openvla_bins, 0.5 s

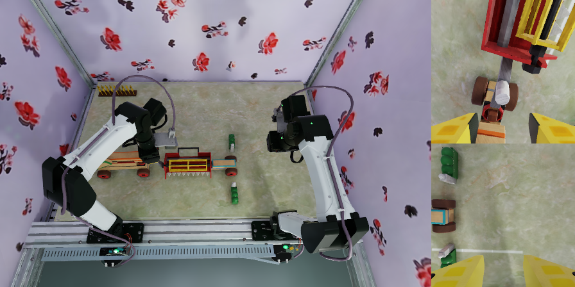R 214 5 781, -5 18 98, 100 -6 6, 31. L -236 38 844, -3 48 87, 27 85 -46, 41. Camera 912, 2 -48 -88

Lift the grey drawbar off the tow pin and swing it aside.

128 128 128 128 128 128 85 126 140 152 128 127 128 111
